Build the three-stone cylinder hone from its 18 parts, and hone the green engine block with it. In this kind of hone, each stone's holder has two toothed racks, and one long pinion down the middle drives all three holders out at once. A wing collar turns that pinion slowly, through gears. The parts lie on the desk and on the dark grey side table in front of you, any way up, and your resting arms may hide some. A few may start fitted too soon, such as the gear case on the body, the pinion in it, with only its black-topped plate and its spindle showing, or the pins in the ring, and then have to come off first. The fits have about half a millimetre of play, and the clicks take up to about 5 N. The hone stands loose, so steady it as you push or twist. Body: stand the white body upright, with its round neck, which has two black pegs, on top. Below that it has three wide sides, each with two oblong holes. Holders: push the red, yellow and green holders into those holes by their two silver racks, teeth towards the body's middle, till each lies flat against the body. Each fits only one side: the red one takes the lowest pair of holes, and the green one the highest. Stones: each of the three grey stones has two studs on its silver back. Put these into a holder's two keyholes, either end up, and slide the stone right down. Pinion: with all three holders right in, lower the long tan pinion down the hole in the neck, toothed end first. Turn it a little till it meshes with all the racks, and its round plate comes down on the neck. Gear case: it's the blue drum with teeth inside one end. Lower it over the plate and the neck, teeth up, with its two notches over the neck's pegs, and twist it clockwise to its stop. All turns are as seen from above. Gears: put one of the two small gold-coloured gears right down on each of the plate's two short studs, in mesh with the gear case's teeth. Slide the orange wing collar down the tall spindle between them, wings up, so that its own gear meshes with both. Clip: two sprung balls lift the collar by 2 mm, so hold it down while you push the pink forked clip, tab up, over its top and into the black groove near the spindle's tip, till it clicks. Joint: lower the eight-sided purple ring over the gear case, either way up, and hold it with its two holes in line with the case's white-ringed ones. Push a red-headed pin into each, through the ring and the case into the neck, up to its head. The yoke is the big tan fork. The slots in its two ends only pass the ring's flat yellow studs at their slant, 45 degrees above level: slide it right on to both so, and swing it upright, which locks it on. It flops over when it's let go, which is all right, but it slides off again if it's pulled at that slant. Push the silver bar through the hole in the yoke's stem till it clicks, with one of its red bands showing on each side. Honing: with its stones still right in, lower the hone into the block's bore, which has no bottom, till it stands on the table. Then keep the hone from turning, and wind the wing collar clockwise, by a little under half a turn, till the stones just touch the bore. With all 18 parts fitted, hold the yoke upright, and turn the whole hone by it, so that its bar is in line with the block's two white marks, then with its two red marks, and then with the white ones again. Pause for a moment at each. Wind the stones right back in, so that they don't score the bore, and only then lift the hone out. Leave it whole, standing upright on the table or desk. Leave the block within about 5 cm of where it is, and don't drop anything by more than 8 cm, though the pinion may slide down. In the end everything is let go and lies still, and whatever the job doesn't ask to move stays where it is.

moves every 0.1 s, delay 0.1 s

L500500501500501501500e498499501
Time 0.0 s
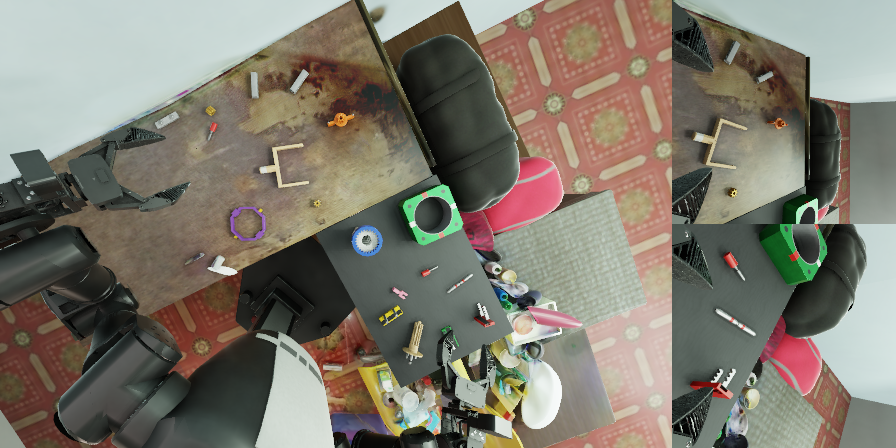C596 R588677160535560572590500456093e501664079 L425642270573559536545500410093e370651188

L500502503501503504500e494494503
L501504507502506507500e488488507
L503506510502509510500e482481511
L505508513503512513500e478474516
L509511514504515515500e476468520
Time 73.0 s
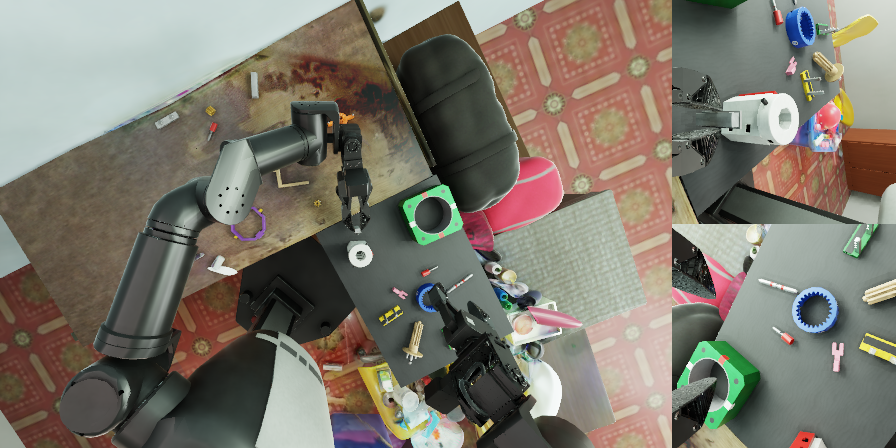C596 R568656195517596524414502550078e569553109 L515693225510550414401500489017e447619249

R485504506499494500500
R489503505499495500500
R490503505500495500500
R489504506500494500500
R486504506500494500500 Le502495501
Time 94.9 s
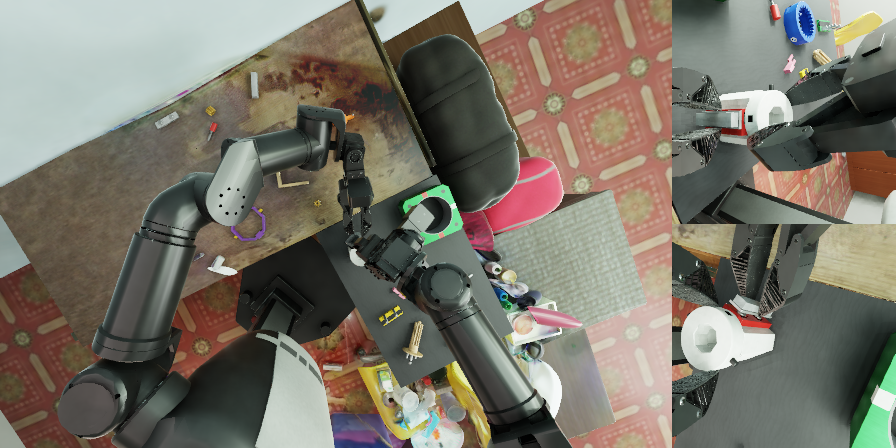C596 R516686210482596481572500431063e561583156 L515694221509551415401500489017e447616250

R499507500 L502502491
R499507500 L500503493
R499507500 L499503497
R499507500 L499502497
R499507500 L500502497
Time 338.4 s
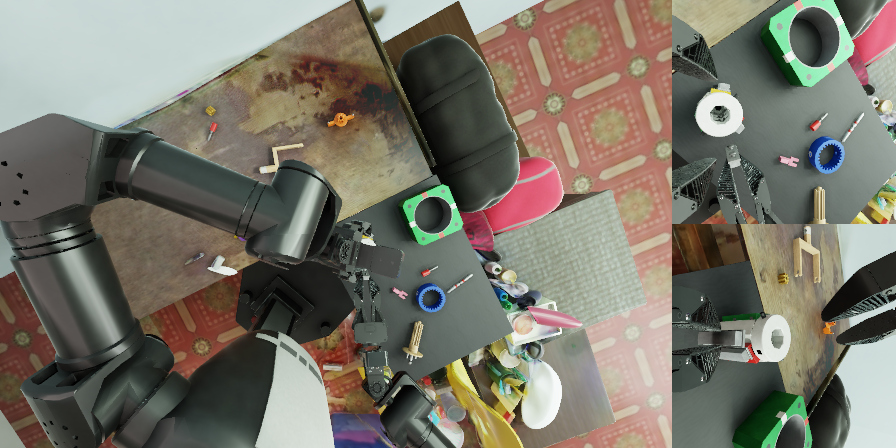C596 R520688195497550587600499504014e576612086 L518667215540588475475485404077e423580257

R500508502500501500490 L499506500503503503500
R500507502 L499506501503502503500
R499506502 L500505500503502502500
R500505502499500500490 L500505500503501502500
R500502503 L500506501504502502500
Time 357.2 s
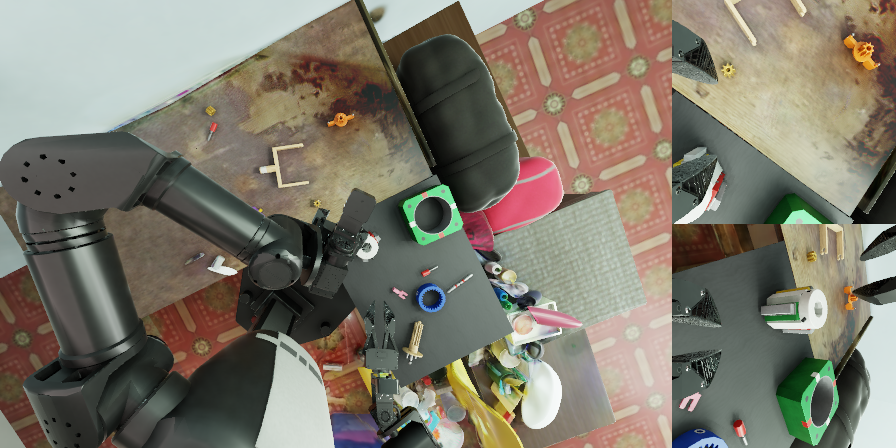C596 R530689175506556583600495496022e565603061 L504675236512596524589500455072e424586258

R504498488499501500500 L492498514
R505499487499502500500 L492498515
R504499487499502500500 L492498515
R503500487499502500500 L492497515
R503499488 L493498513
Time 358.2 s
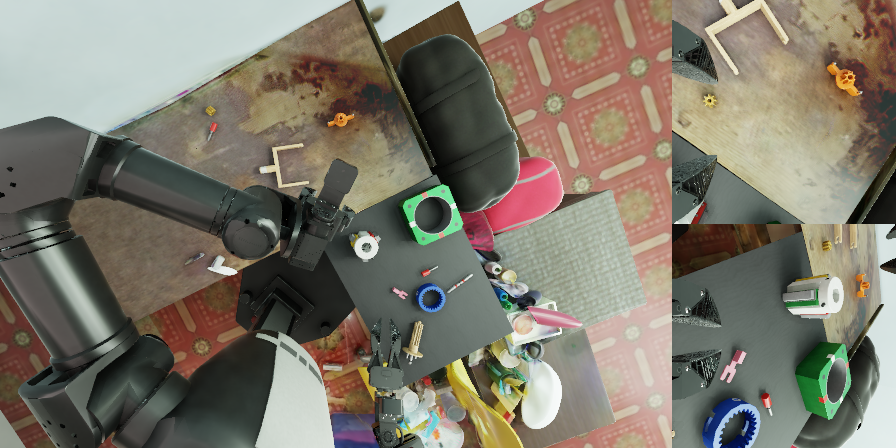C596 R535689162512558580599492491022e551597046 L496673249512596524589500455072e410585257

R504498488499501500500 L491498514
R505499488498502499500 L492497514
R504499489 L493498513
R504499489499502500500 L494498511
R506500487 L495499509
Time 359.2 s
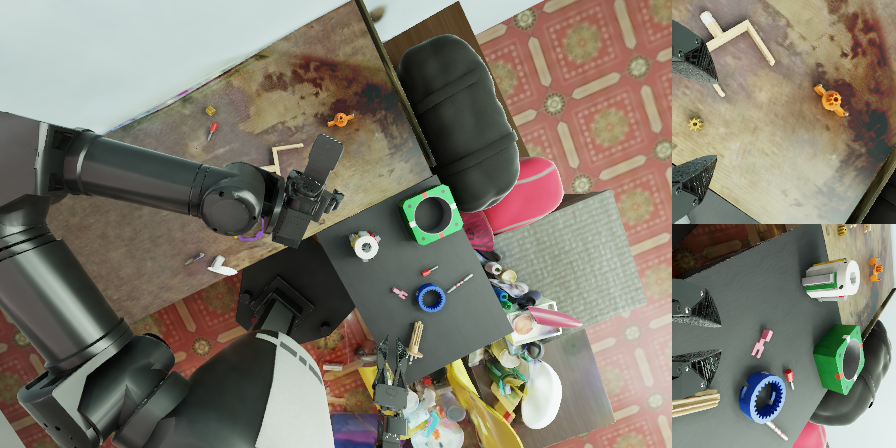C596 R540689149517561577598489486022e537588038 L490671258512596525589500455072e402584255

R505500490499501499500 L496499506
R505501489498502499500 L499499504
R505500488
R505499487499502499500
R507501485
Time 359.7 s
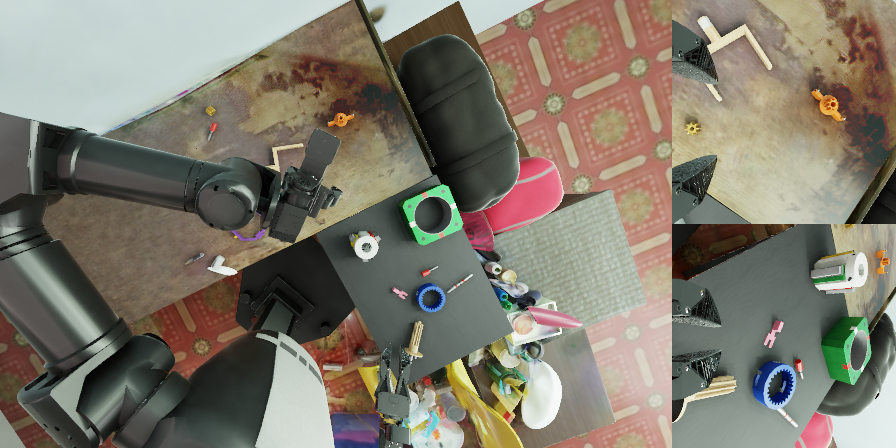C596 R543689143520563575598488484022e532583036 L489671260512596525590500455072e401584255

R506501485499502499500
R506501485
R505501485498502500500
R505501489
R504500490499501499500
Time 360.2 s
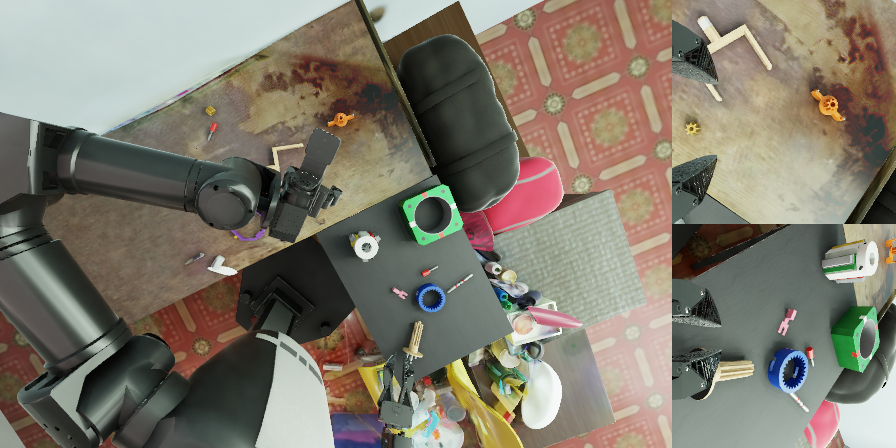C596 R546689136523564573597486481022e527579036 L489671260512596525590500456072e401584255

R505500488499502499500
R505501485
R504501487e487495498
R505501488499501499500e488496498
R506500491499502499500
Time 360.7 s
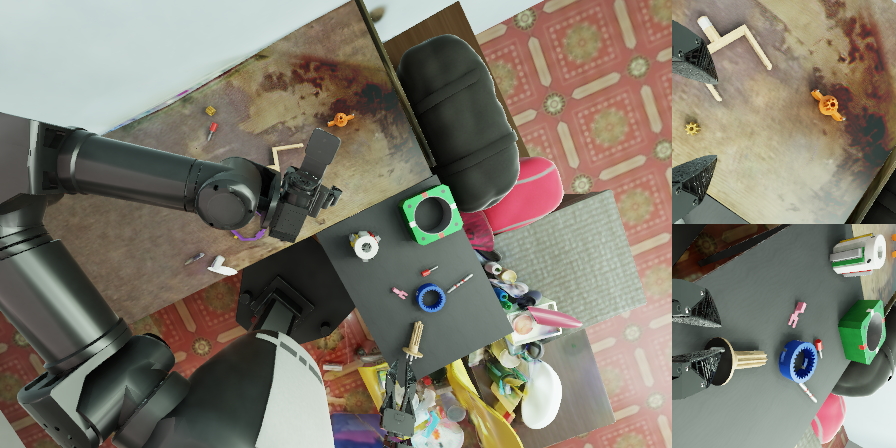C596 R548689130525565572597485480022e523576035 L489671260512596525590500456072e401584255

R504500492
R503500492499501500500
R503501492
R503500493499501499500
R503500493
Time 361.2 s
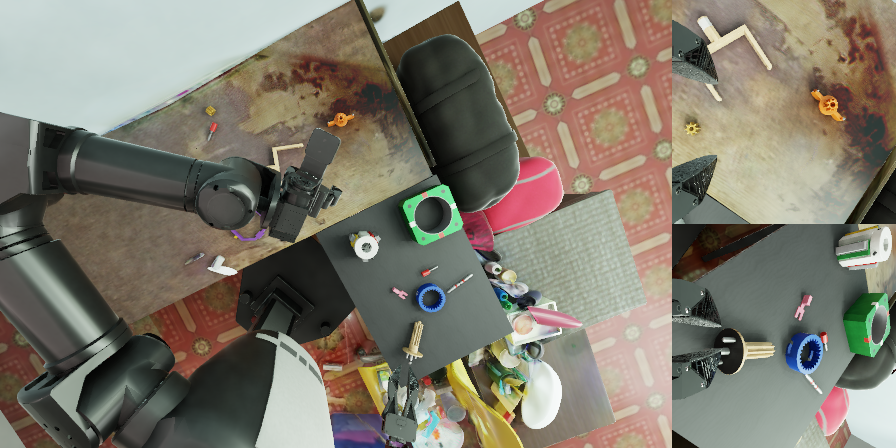C596 R550689127527566571596484478022e520575035 L489671260512596525590500456072e401584255

R502500494
R502500495
R502500495500501500500
R502500496
R501501496
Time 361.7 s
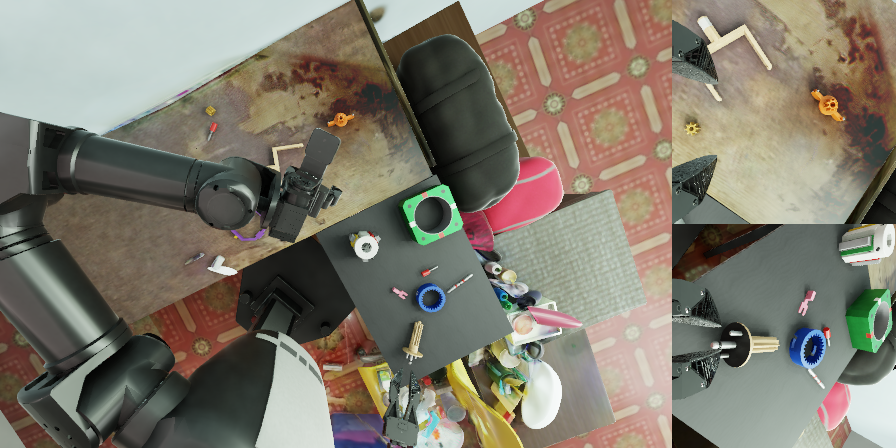C596 R551689124528565570596483478022e519574035 L489671260512596525590500456072e400584255

R500501496499501500500
R500501496
R500500498
R500499499
R500500497
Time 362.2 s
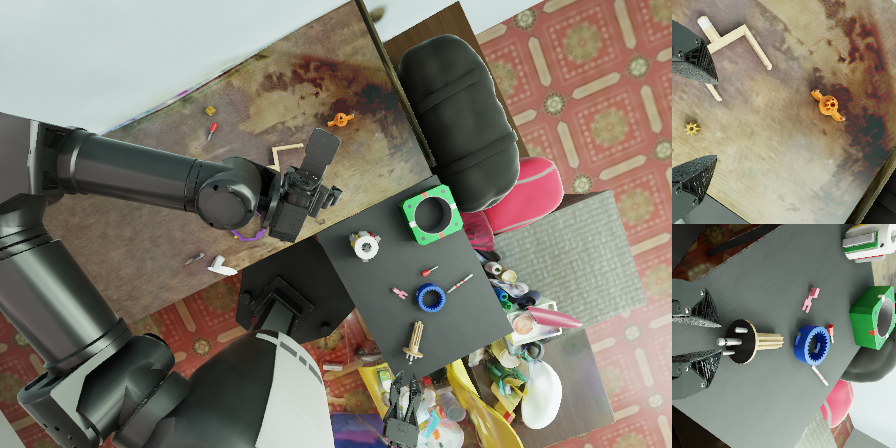C596 R551689123529566569596483477022e519573035 L489671260512596525590500456072e400584255

R501500497
R501500497
R501500497
R501500497499501500500
R501500497e493500499
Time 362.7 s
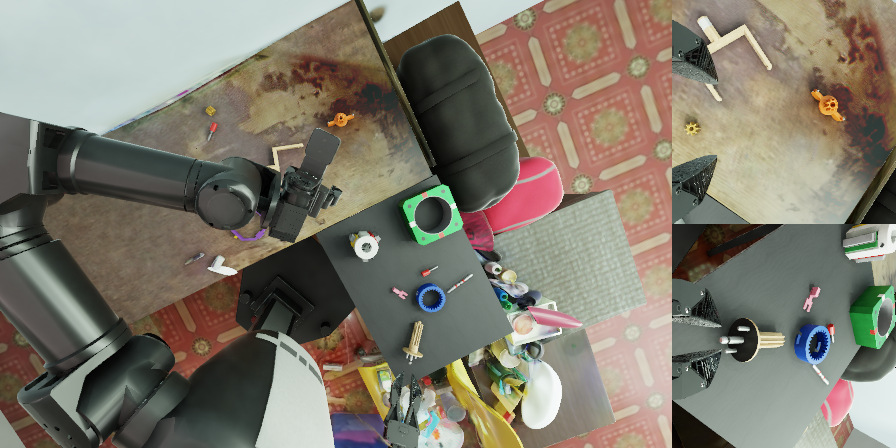C596 R552689121529566569596482477022e518573035 L489671260512596525590500456072e400584255

R501499499e494501499
R501499500
hold
hold
hold
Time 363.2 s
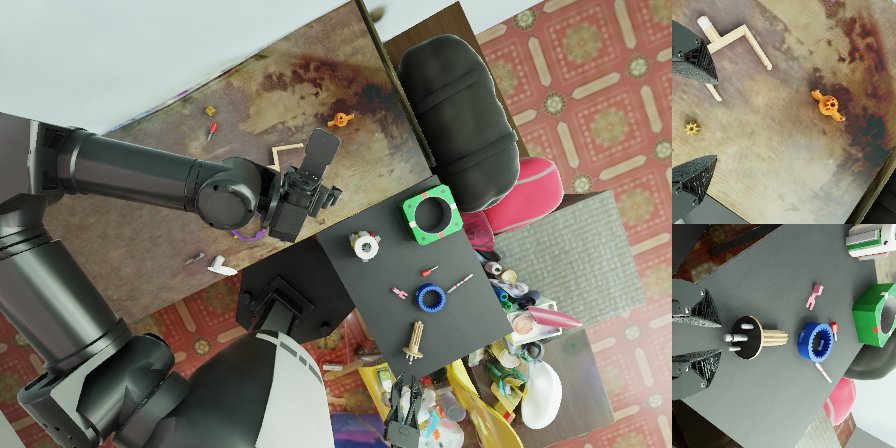C596 R552689121529567568596482476022e517573035 L489671260512596525590500456072e400584255

hold
R503506506
R505511511
R506513516
R506514516501501500500
R505511514
R504510512
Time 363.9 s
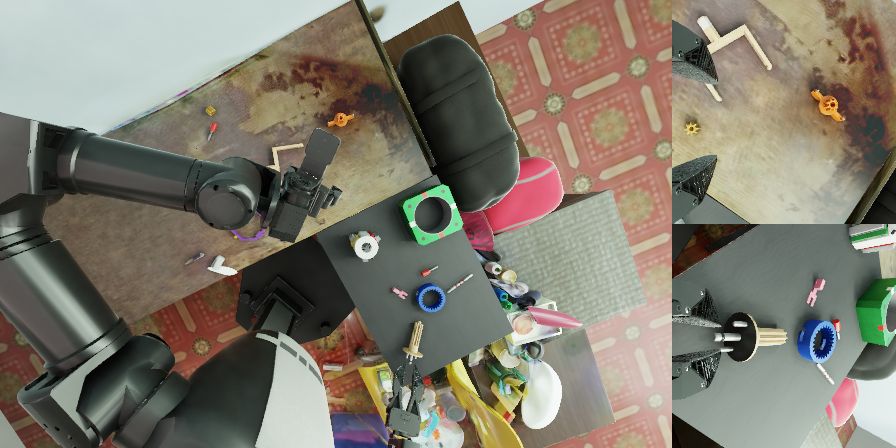C596 R555695126530566568595482475022e523580034 L489671260512596525590500456072e400584255

R503505507500500500478
R501501503500500500478
R500500500500500500486
R500500501500500500493
R500500501500500500493
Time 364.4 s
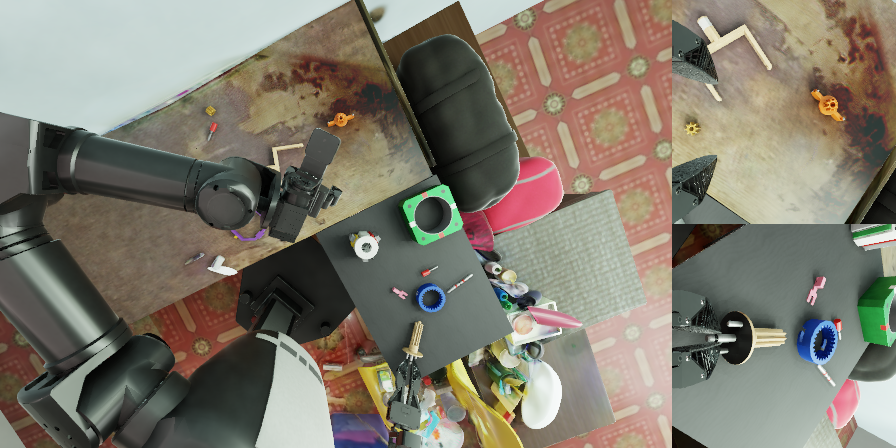C596 R556697128530567568595482475009e525583034 L489671260512596525590500456072e400584255

R500500501500500500493
R500493500
R500487500
R500481501
R500479501e479485498
R500486500e485491499
R501495500
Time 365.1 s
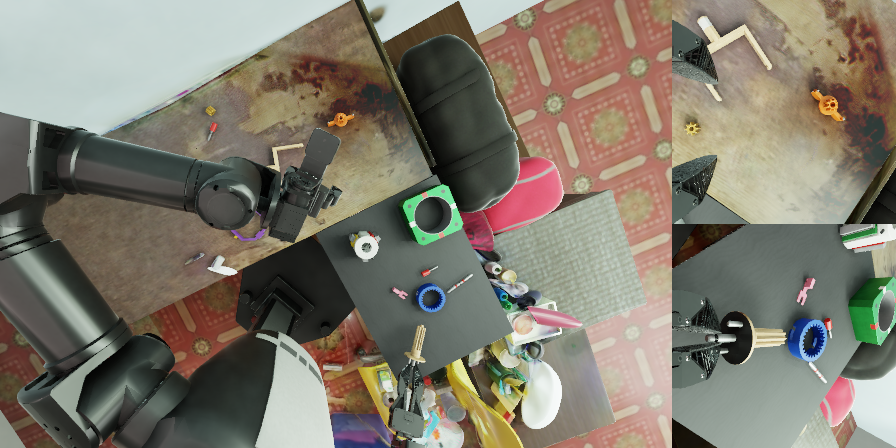C596 R556690128530567568595483475009e520578034 L489671260512596525590500456072e400584255

R499499501
hold
R495497510502495500493
R491496519503490499493
R489494527504487498493
R487493532504485498493
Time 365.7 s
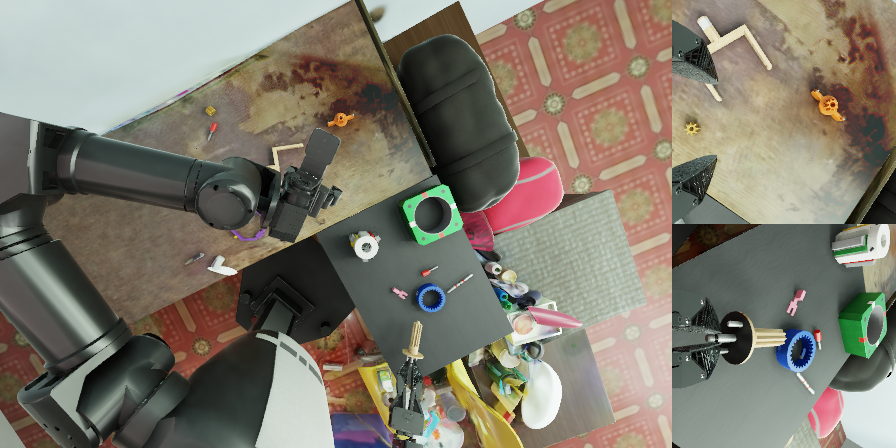C596 R553688133524565573597483484009e522579034 L489671260512596525590500456072e400584255

R492495522503490498493
R492494522503490498493e509512501
R488493529504486498493e513516502
R491493525504488498493
R491493524504488497493
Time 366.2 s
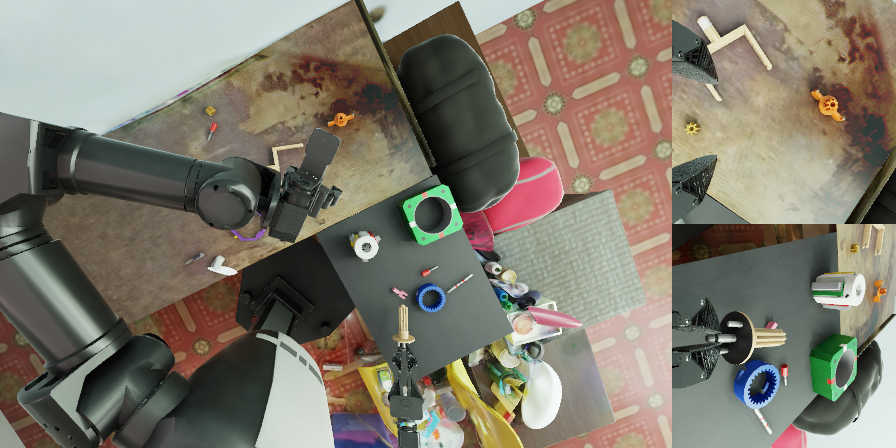C596 R547686146508560580598480505009e529585035 L489671260512596525590500456072e400584255

R487493528504485496493
R490493522503489497493
R490494519503488497493
R484492523503483496492
R483490527504481494492
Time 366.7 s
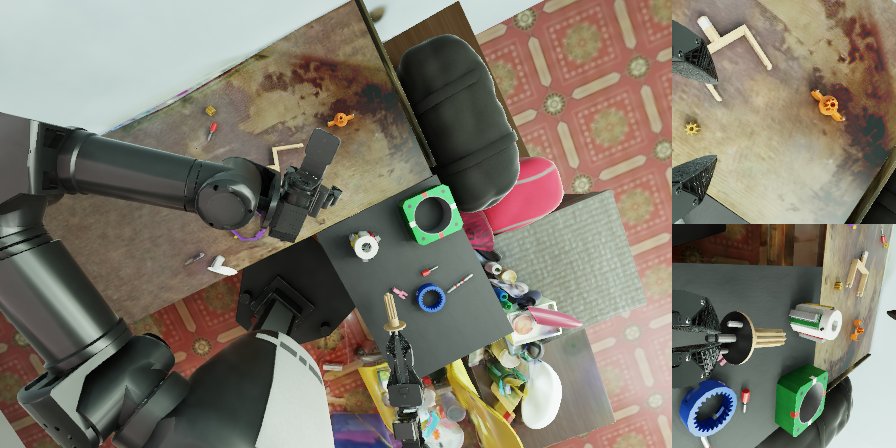C596 R540683158492555583593475526009e539590039 L489671260512596525590500456072e400584255

R483490526504482493492
R483491525504482494492
R483490524504482494492
R485491521503482492492e521512516
R485491520503482491492
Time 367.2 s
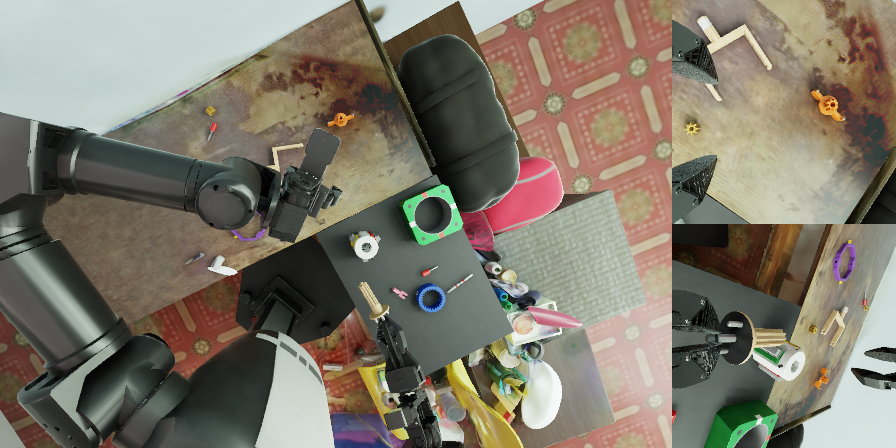C596 R530678170470552580577463553009e552595047 L489671260512596525590500456072e400584255

R486492518503483491492
R486493516503483491492
R487493515502483491492
R487493515502483490492
R490493515503484489492
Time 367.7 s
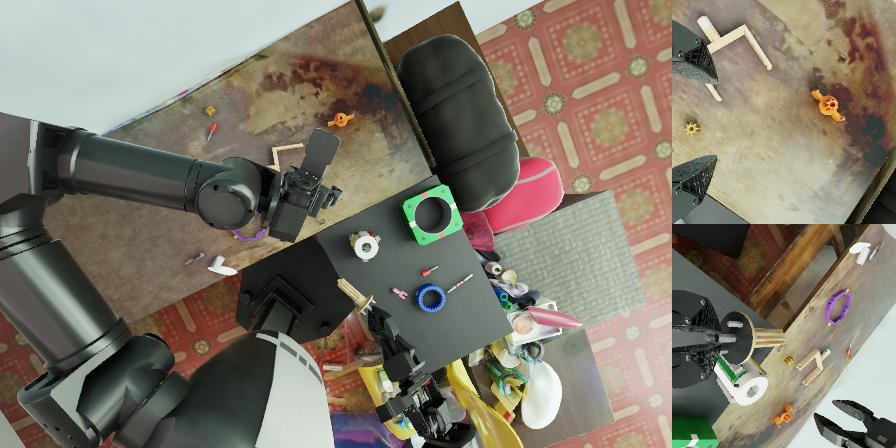C596 R522675177454556569550451572009e562599056 L489671260512596525590500456072e400584255

R491494514503484489492
R493494513502484489492
R494494512502484488492
R495494512502485487492
R495494512502485488492
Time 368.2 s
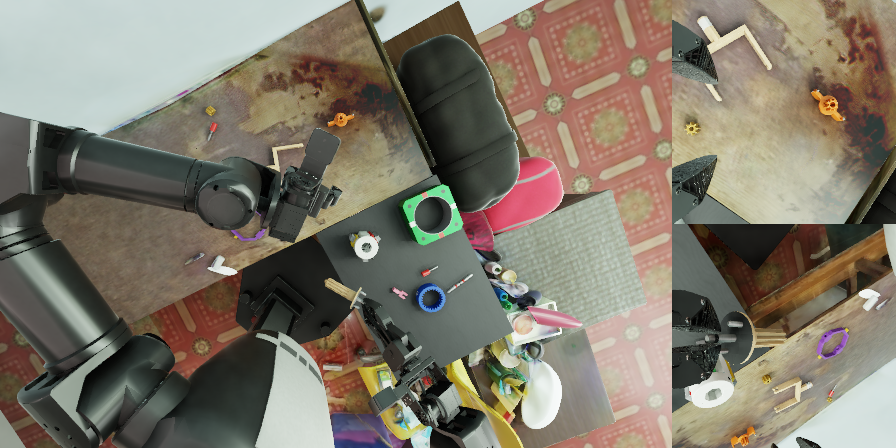C596 R517673183448564557516442580009e571599069 L489671260512596525590500456072e400584255

R496494513502485487492
R499494513502486486492
R500493513503487486492
R501493513503487486492
R502493513502487486492
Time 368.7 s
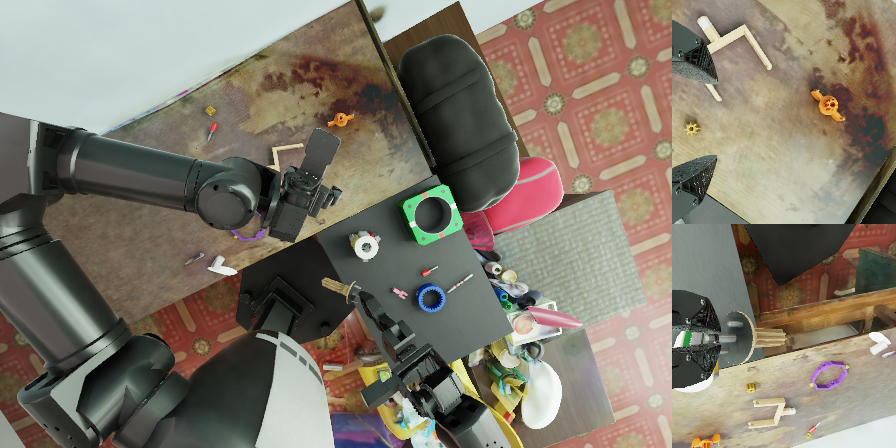C596 R515671188451575545481441578009e577597082 L489671260512596525590500456072e400584255

R503493514502487485492
R504492515503488484492
R503491515503488485492
R504489515503488485492e503481529
R505488516504489484492e502479529
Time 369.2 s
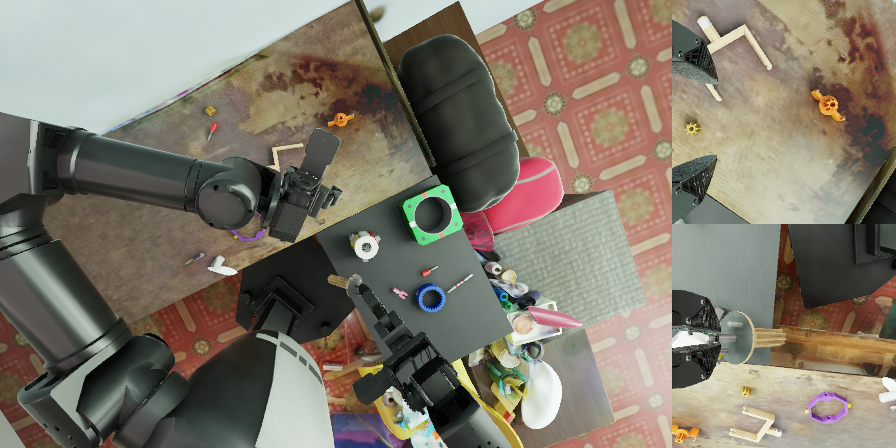C596 R516668195463585538449448569009e580592097 L489671260512596525590500456072e400584255

R506488516503490483492
R505488516503490483492
R505486519504490483492
R505485519504490483492
R504482519505490483492
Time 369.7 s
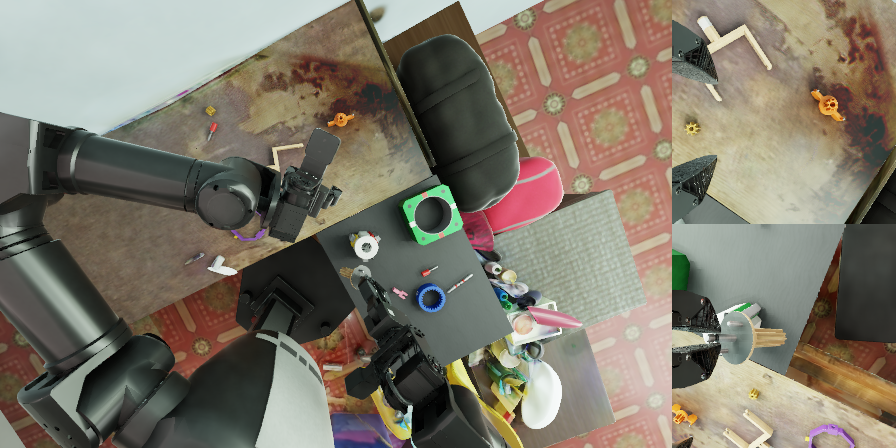C596 R519662202483591537424464554009e580583111 L489671260512596525590500456072e400584255

R504481519505491483492
R503479520505492483492
R502478521505492483492
R502479520505492484492
R502482519505492485492
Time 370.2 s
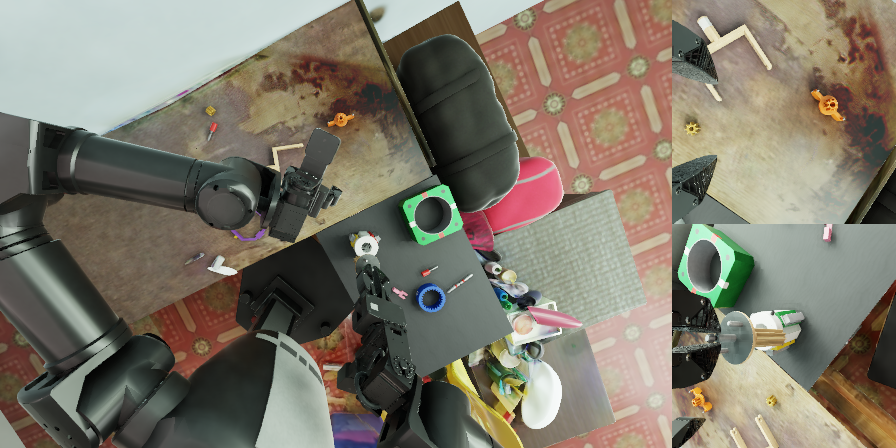C596 R520653211504590542409486539009e576573124 L489671260512596525590500456072e400584255

R501489514504495489492
R501495509503497493492
R501498506502498495492
R501502503501499497492
R501505501
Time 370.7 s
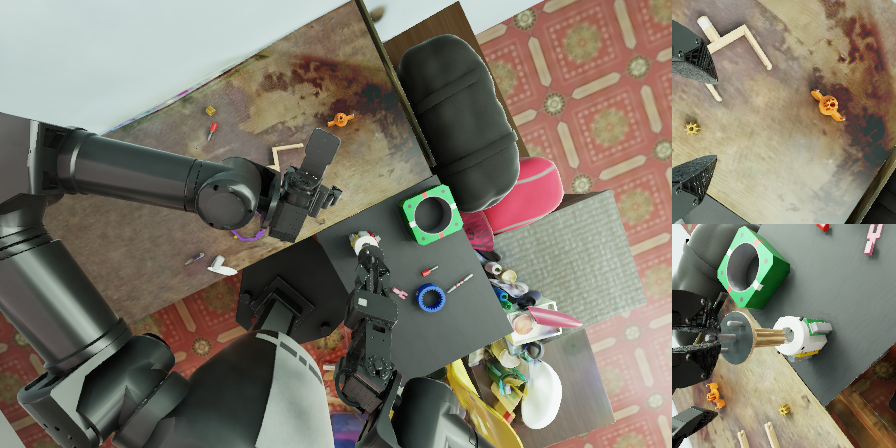C596 R521649217515586548405498532009e572569131 L489671260512596525590500456072e400584255

R501506500
R499505499
R499502499
hold
hold
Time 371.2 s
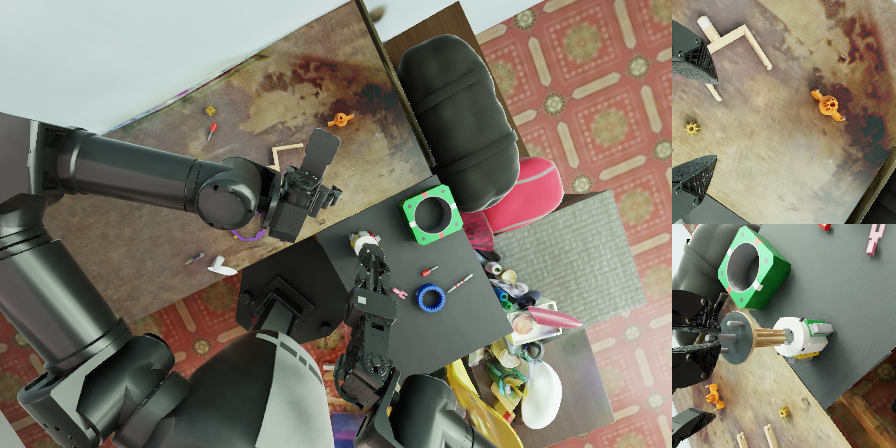C596 R521650217515586548405499532009e572569132 L489671260512596525590500456072e400584255

hold
R500504500
R499508500499500499492
R499509500
R500508500
R501505501
R500505500
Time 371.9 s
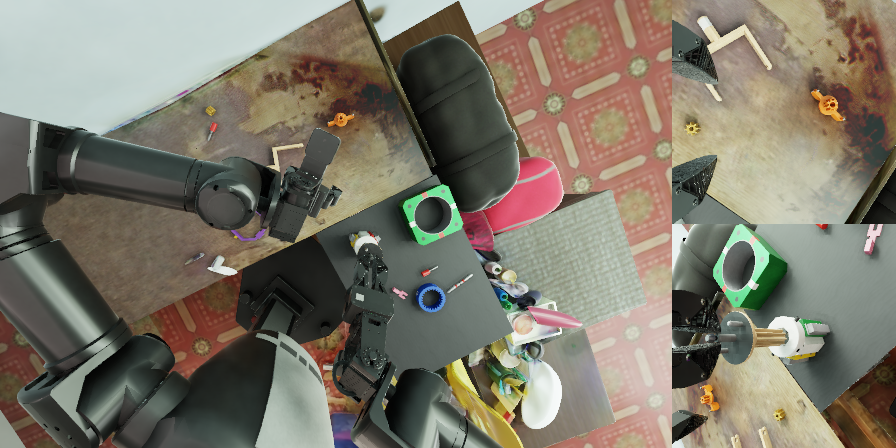C596 R520654217516587548405500531009e572570133 L489671260512596525590500456072e400584255

R501505501
R500506500
R500506500
R500506500
R499505500
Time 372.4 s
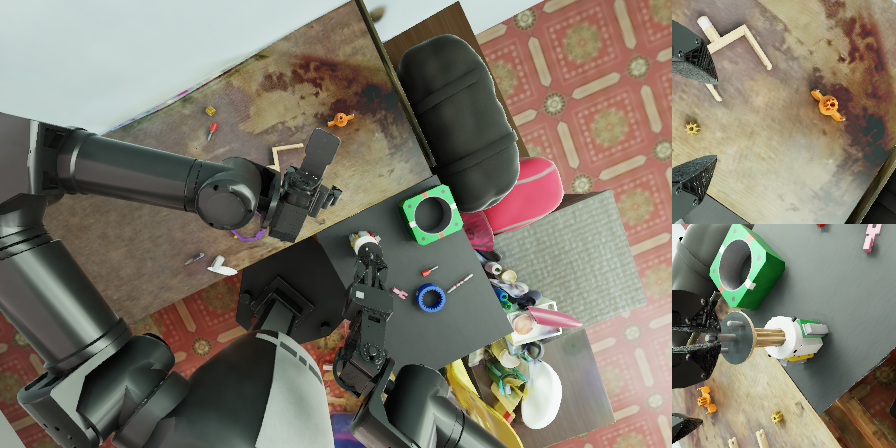C596 R521656217516586548405500532009e572572134 L489671260512596525590500456072e400584255

R499502500
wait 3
R500502500
R500505500501500500492
R500507500
R500507499
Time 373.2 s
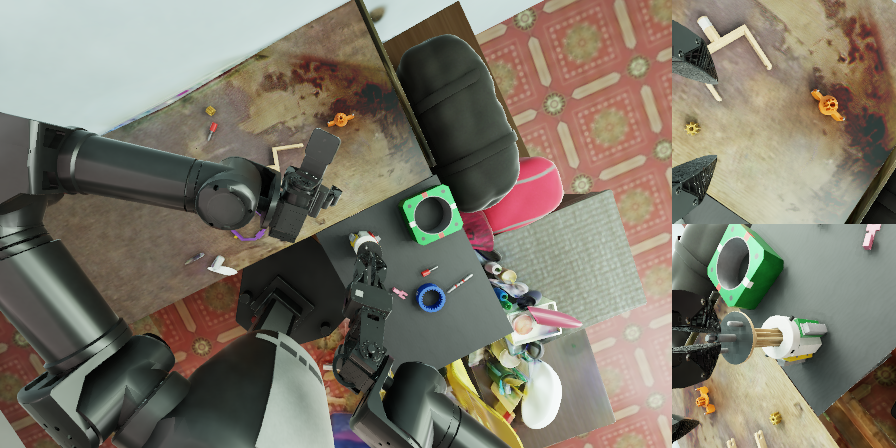C596 R521658217516586548405500532009e572573134 L489671260512596525590500456072e400584255

R500507500
R500507500
R500508500
R500508500
R500510499
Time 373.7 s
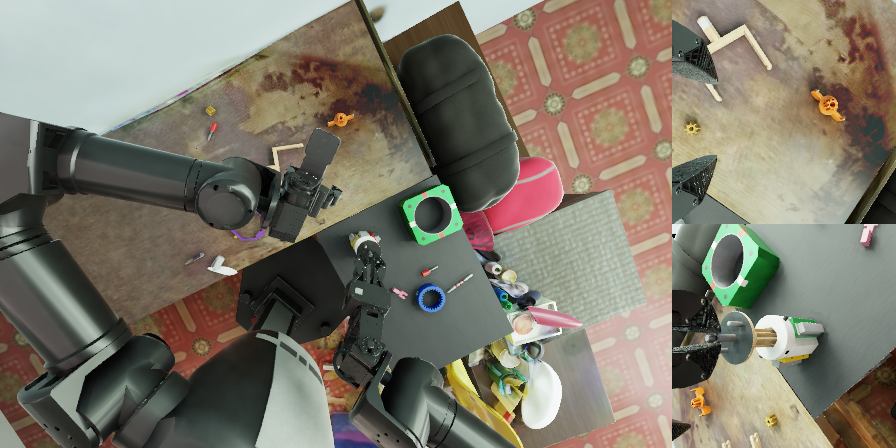C596 R521662217516586548405500532009e573575135 L489671260512596525590500456072e400584255

R500511500
R500512500
R500512500
R501512500
R501512500
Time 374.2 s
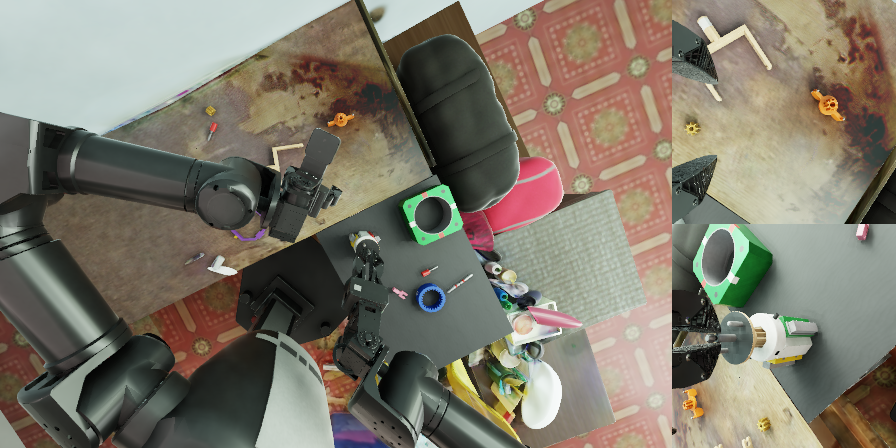C596 R521667217516586548405500531009e573578137 L489671260512596525590500456072e400584255

R500512500
R500511500
R501507500
R501507500
R500507500
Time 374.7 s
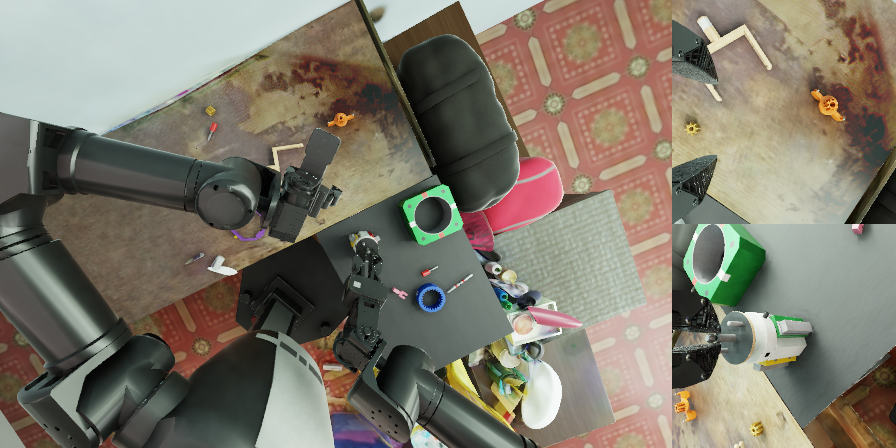C596 R521671217516586548405500532009e573580138 L489671260512596525590500456072e400584255

R500508500
R500505500
R500505500
R501506500
R501507500
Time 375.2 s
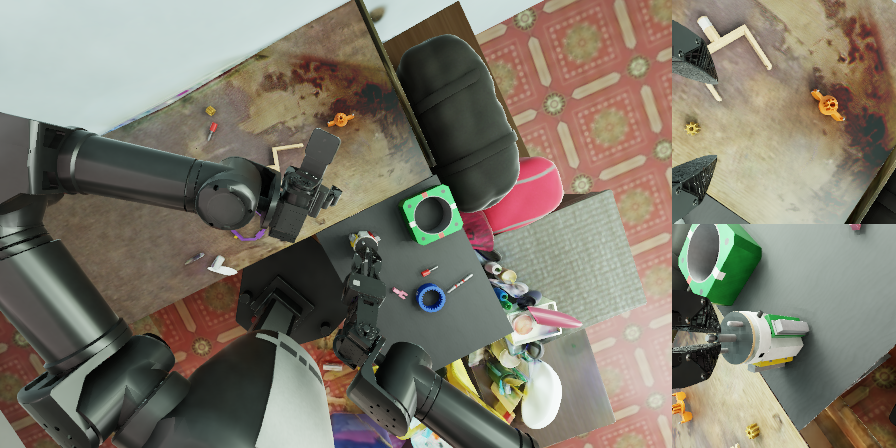C596 R521674217516586548405500532009e573582139 L489671260512596525590500456072e400584255

R500505500
R500503500
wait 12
R500500500
hold
R500500500500500500514
R500500500500500500510
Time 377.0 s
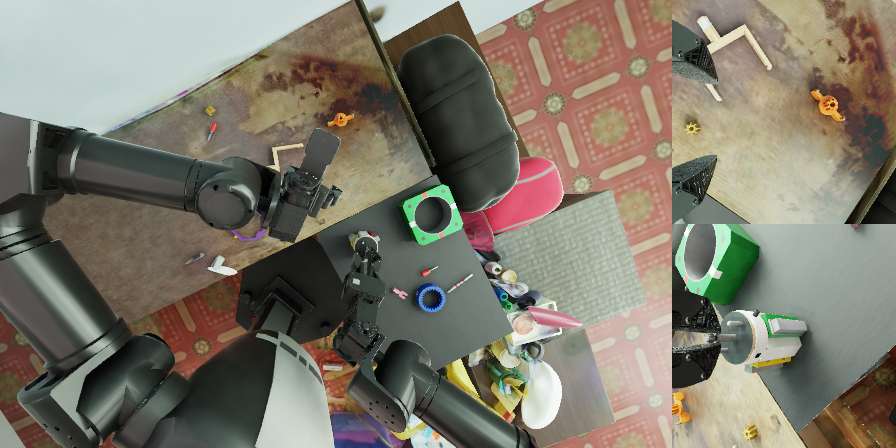C596 R521675217516586548405500532009e573583139 L489671260512596525590500456072e400584255

R500500500500500500508
hold
hold
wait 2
R499495498
R499492496
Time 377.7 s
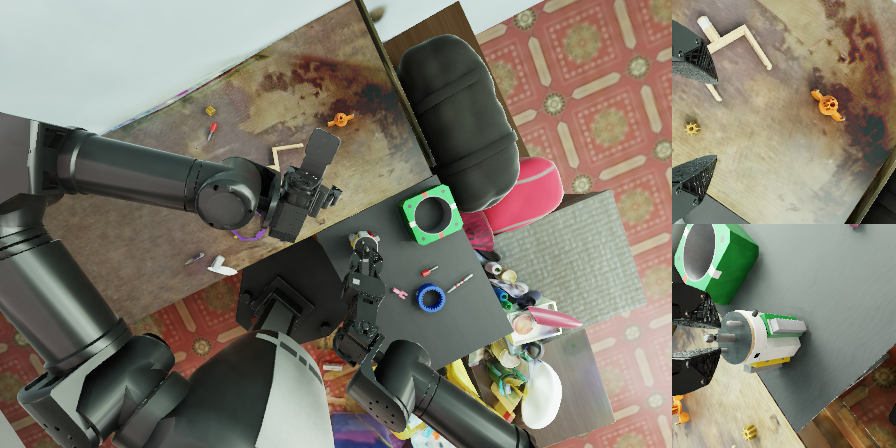C596 R520676217516586548405500532018e573583139 L489671260512596525590500456072e400584255

R498487495
R499485493
R502485488501501502500
R505486483501502504500
R511488476501504507500
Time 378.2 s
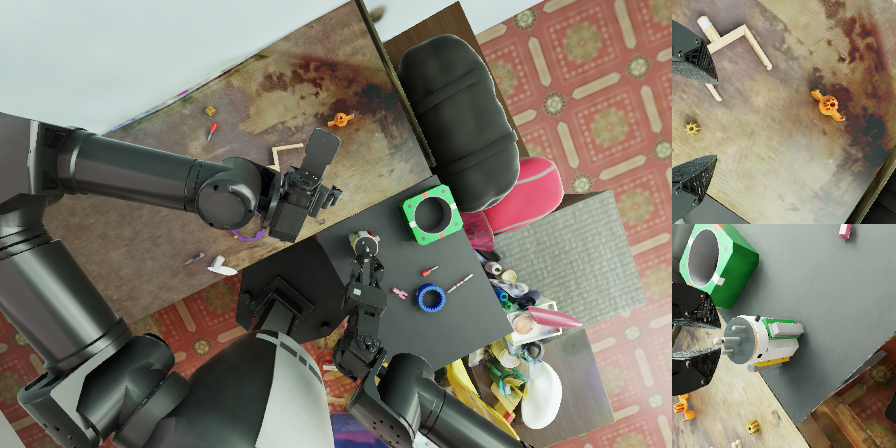C596 R521670212515586548406498533018e575581133 L489671260512596525590500456072e400584255

R515490471501506510500
R512494479500504507500
R512496479500504507500
R516496474501506509500
R519497471500507510500
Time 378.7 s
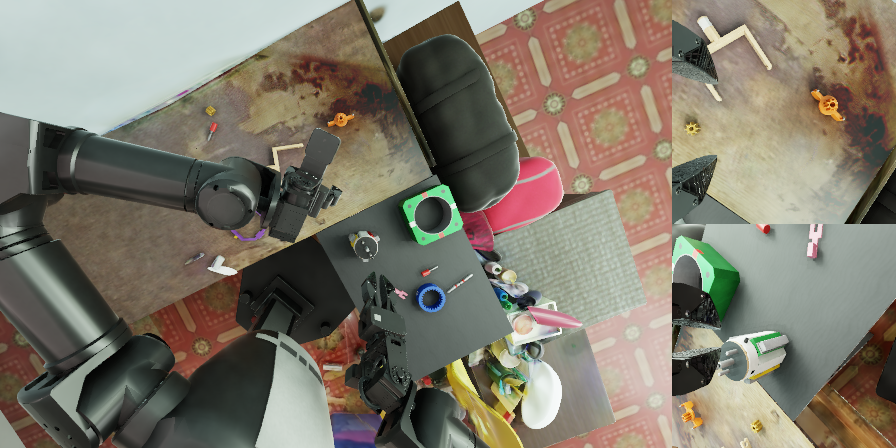C596 R527667200506587548410484540018e579582111 L489671260512596525590500456072e400584255

R518496471500506510500
R519495471501507510500
R518496472501507510500
R518496472501507510500
R521495472501508511500
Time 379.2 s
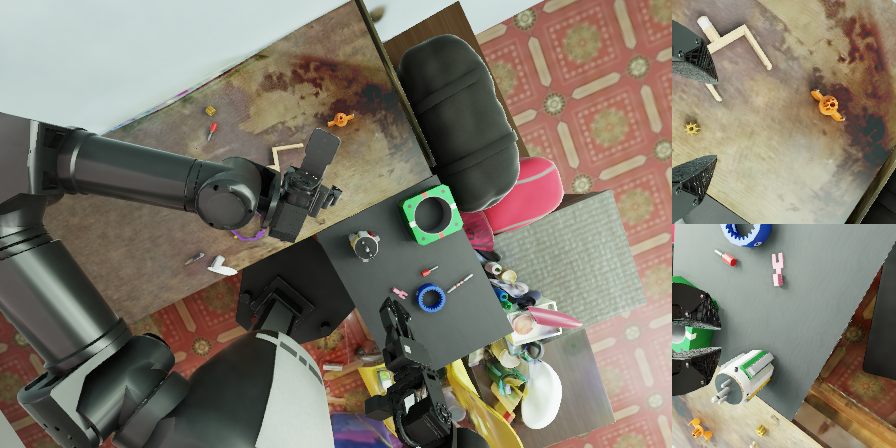C596 R535666185494587548419468549018e575589080 L489671260512596525590500456072e400584255

R522495474501508510500
R522495474501508510500
R521495472501507510500
R523495474501507509500
R523495475501508510500
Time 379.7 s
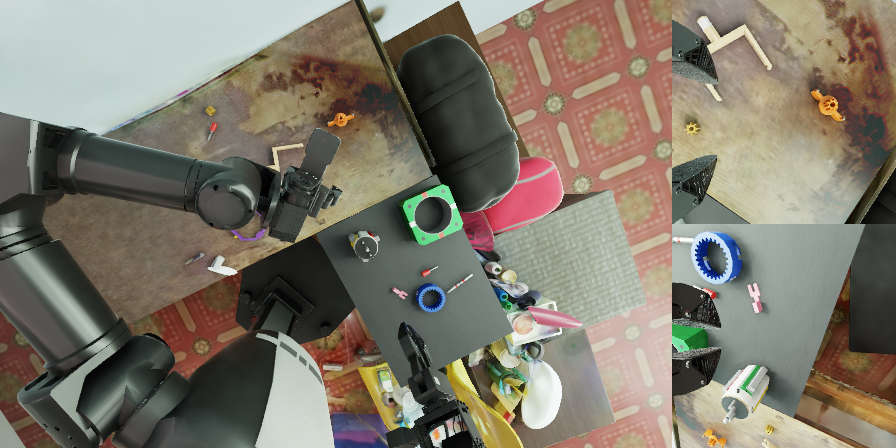C596 R544664169483585550433453557018e562599057 L489671260512596525590500456072e400584255

R523495473501508510500
R522496473501508510500
R520496475501507509500e481514486
R518497478500506508500e485512490
R516497483501506507500
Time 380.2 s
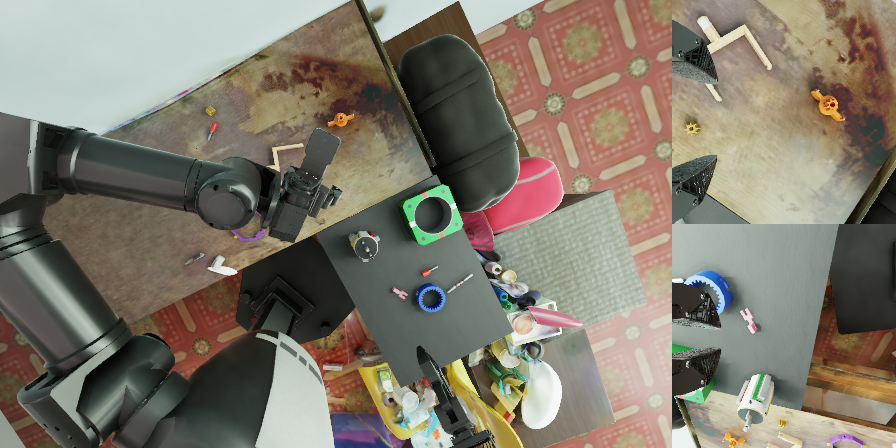C596 R552662155474581553449442563018e551605047 L489671260512596525590500456072e400584255

R513498486501505505500
R510498488500503504500
R506499493
R506500494500502502500
R505499493
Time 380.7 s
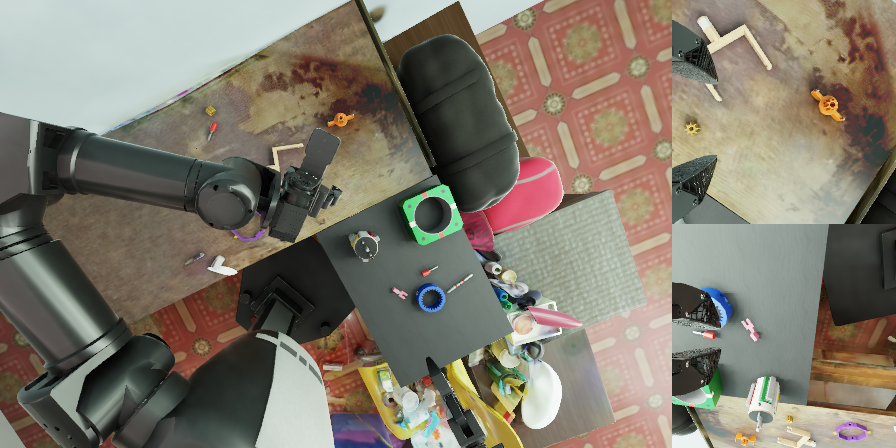C596 R557661149470578555457438565018e548607045 L489671260512596525590500456072e400584255

R506499493500502502500
R505499495500502502500
R505500495
R504499494500501502500
R504499494
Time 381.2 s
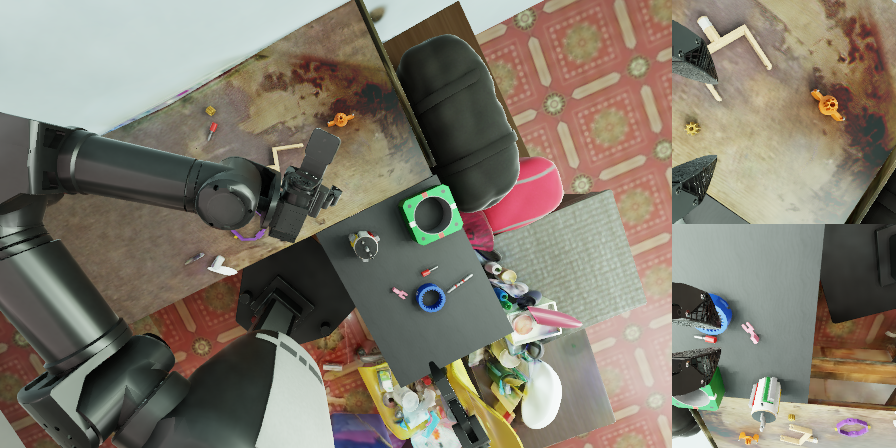C596 R559661147469577556460436566018e547607045 L489671260512596525590500456072e400584255

R504500496500502501500
R502500498
hold
hold
hold
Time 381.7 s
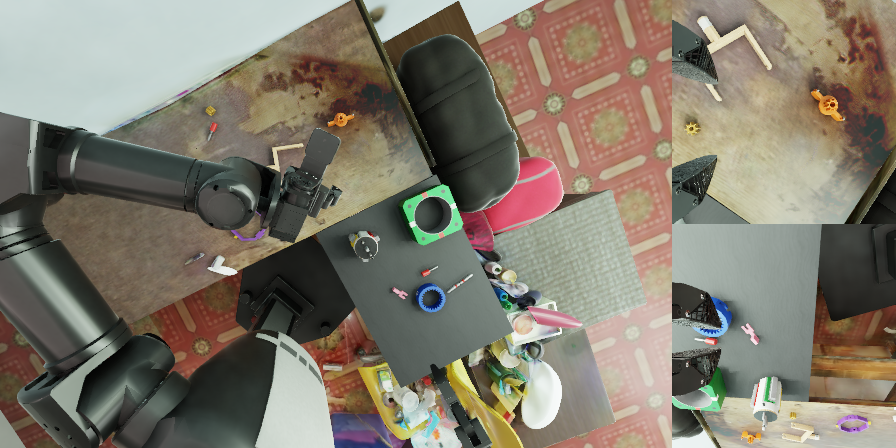C596 R559661145468576556463435566018e546607044 L489671260512596525590500456072e401584255

L502500500500501499500e501500500
L509501501502503498500e504501501
L519501502504507496500e508502502
L530501500504511494500e513502504
L538501498505514493500e517503504
L546501494506517491500e521505505
